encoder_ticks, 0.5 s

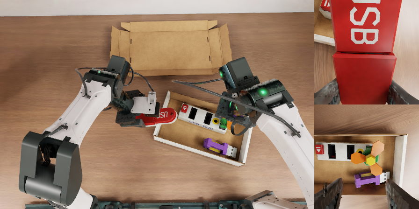R joints 21 81 74 -72 8 39, 270 -177 184, 22 -7 -97, -34 -94 -1, 51. L joints -15 100 72 -60 29 80, 285 84 101, -12 -47 -88, -99 12 7, 52. Camera 33 30 886, 35 1 -94, -1 -100 -1
2282,2973,2895,1227,2142,2493,51,1878,3184,2866,1368,2375,2955,52

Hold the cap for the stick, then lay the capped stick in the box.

2274,2961,2876,1235,2151,2486,50,1658,3276,3059,1274,2139,2892,11
